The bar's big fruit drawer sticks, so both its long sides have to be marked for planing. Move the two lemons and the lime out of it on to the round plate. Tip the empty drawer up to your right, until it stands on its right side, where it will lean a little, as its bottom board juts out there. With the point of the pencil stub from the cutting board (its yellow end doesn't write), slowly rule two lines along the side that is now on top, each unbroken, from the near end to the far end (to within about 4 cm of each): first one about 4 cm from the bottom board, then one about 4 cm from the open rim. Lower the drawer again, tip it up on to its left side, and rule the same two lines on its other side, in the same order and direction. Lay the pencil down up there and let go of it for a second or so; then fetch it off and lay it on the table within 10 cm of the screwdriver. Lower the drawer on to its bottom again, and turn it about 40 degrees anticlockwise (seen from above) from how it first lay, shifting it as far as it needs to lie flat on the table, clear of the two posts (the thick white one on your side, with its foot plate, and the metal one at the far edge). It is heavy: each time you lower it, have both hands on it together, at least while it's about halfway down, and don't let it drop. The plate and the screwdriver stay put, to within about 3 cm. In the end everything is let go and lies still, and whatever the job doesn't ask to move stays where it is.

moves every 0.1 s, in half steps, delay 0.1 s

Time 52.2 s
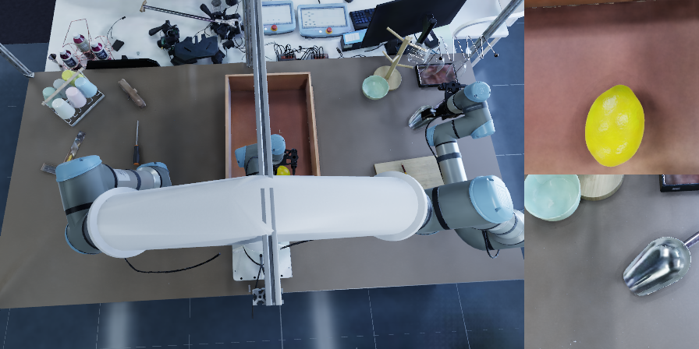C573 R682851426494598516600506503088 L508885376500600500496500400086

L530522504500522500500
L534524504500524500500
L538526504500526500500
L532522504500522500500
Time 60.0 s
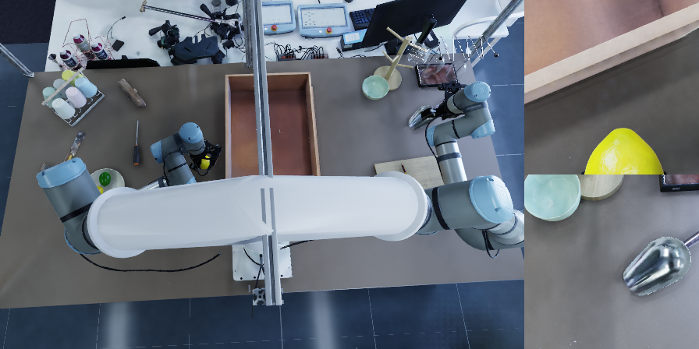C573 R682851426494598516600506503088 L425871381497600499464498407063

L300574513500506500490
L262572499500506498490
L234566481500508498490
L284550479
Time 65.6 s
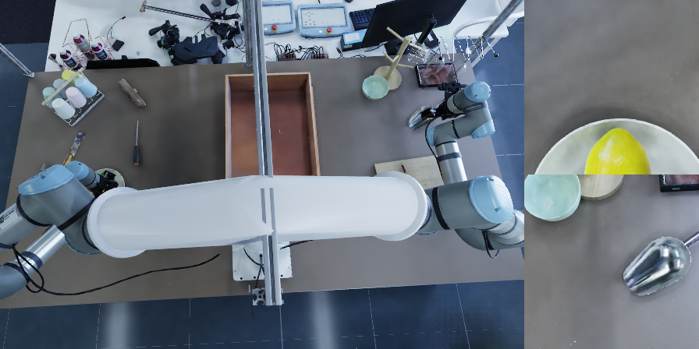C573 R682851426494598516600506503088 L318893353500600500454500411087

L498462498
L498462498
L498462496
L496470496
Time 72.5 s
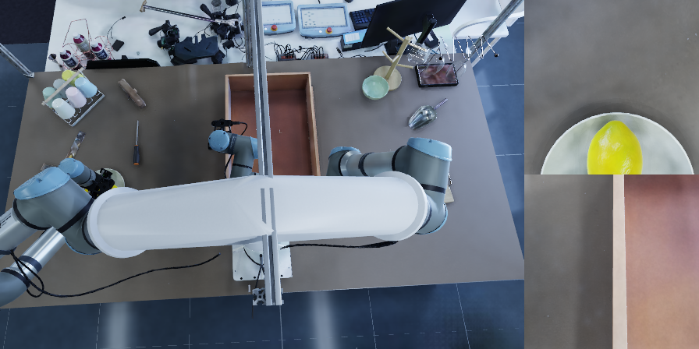C573 R455866398499595531600500504088 L317886353500600500454500411087

hold
hold
R498510506500500500462
R496522510500500500462
R494524512500500500462
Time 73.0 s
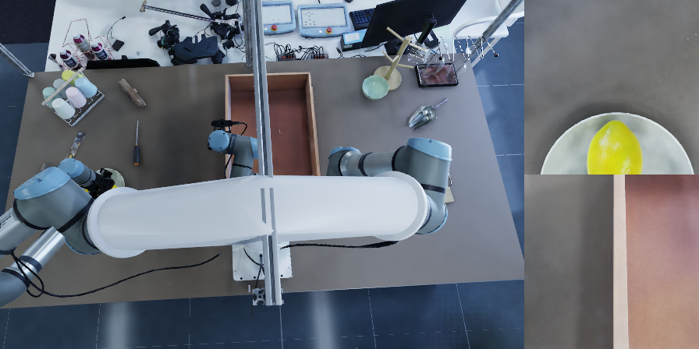C573 R455866398499595531600500504088 L317886353500600500454500411087

R494532514
R494536516500500500476
R496540518500500500491
R496542518
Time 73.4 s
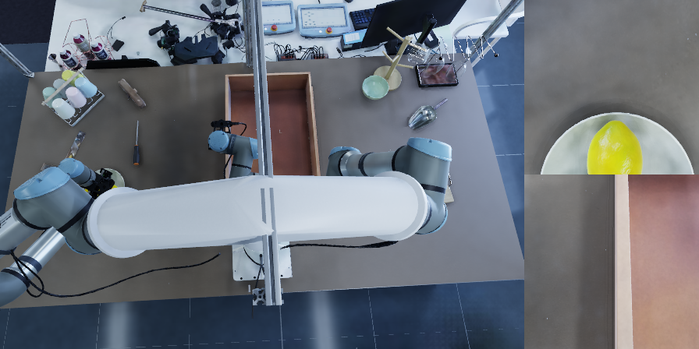C573 R454870399499595531600500504049 L317886353500600500454500411087

R498538516
R498540516
R500540518
R502536516
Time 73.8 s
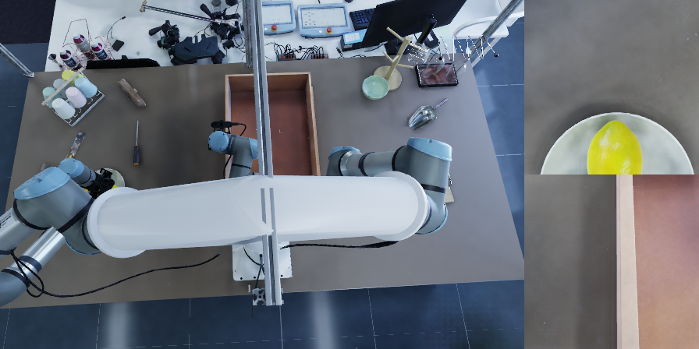C573 R453875401499595531600500504050 L317886353500600500454500411087

R502526512
R504518508
R504512506500500500460
R504508504500500500460
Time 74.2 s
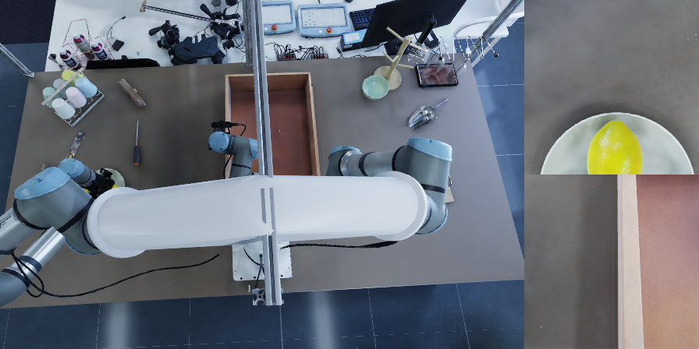C573 R453878402499595531600500504050 L317886353500600500454500411087

R506506504500500498460
R506504504
R506504504500502498463
R502502502500500500477
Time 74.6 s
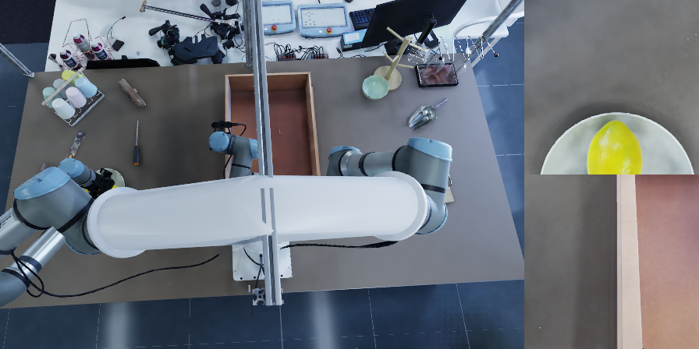C573 R453878402499595531600500504019 L317886353500600500454500411087

R506496498500500500484
R506496498500500500484
R506496498500500500484
R504496498
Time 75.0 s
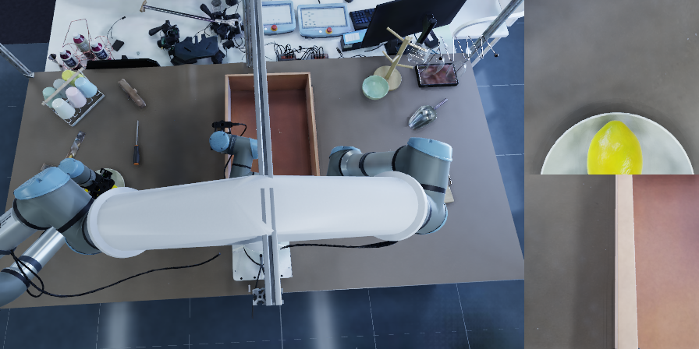C573 R454878402499595531600500504016 L317886353500600500454500411087

R502496500
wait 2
R504490500500500502490
R506482500500500504490
R508470500500500508490
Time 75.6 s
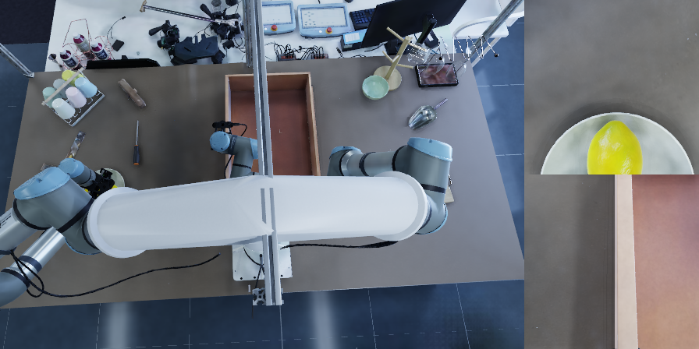C573 R454878402499595531600500504016 L317886353500600500454500411087

R510460502500502510490
R512452504500502512490
R510454506502502510490
R510452506502500512490
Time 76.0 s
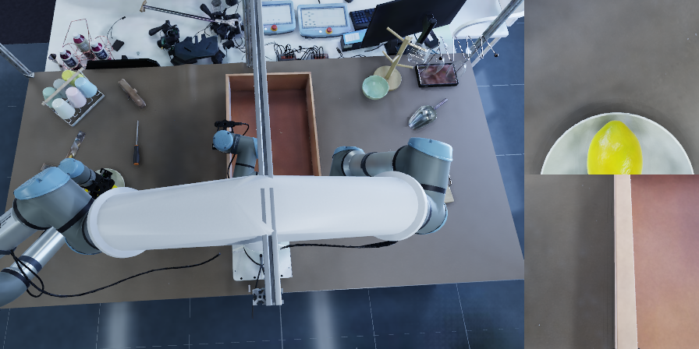C573 R456875402496595530600503504016 L317886353500600500454500411087

R512450506502500512490
R514448506502500512490
R514446506500500514490
R516444504500500514490
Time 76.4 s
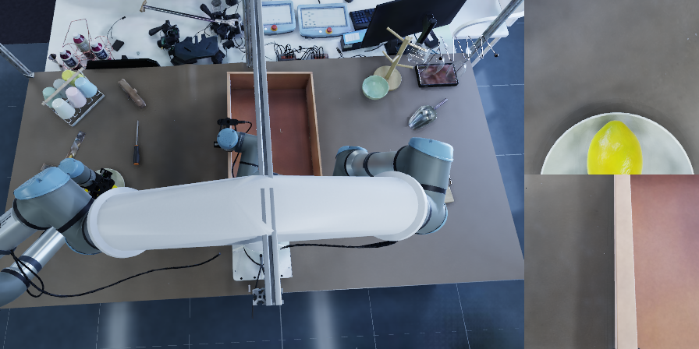C573 R457870402491595530600508504016 L317886353500600500454500411087

R516444504500500514490
R516444504500502514490
R512454504502502512490
R512454504502502512490
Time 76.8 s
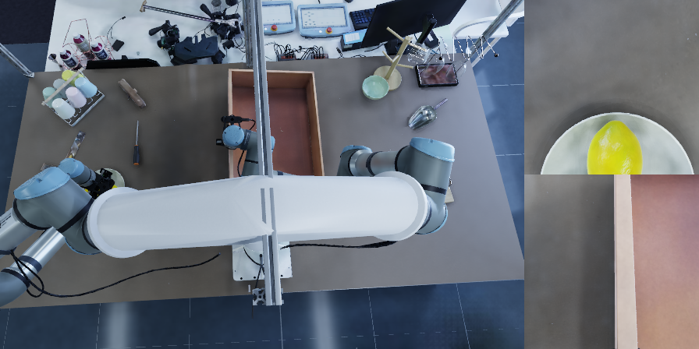C573 R459865402487595530599512504016 L317886353500600500454500411087

R514454504502500512490
R516450504500500512490
R518448504500500512490
R520446506500500514490
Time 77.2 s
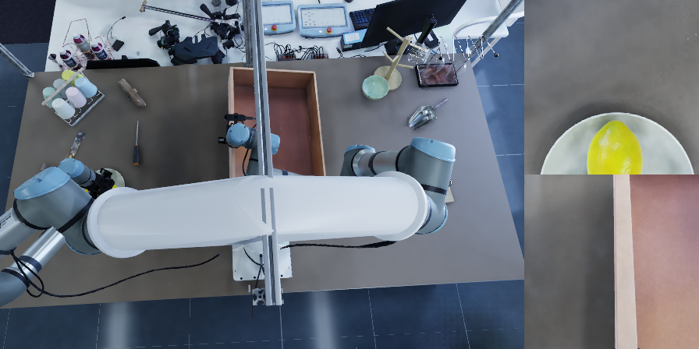C573 R462860402483594530598517504016 L317886353500600500454500411087

R520446506502500514490
R520446506502500514490
R516454504502500512490
R516456504502500512490
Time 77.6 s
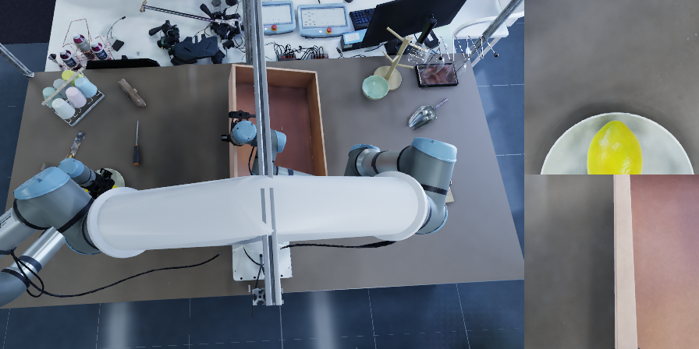C573 R464855402478593529597522504016 L317886353500600500454500411087

R518454504500500512490
R520452504500502512490
R522450504500502514490
R524448504500502514490
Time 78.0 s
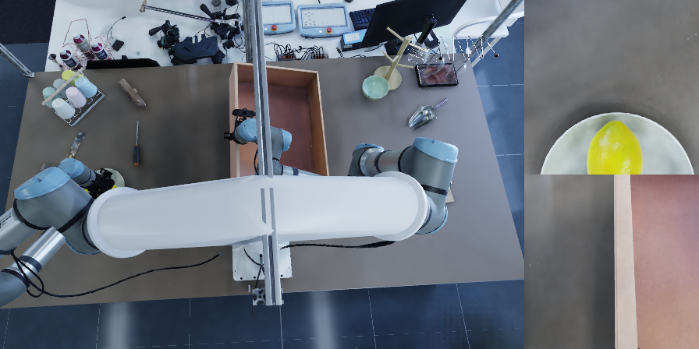C573 R466851402475592529597525504016 L317886353500600500454500411087

R524448504502500514490
R524448504502500514490
R518456504502500512490
R520458504502500512490
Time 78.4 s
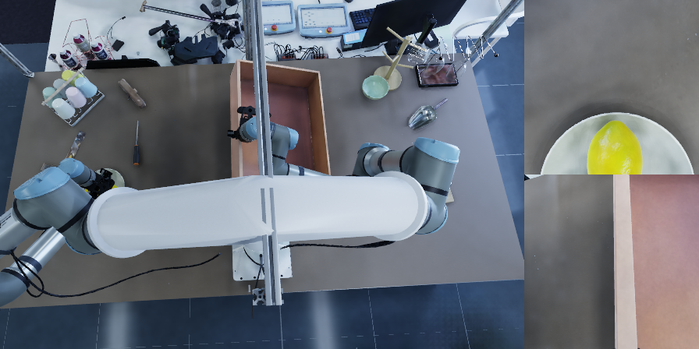C573 R469847402470591529595530503016 L317886353500600500454500411087

R522458504500500512490
R524454504500500512490
R526452504500500514490
R528452504500500514490
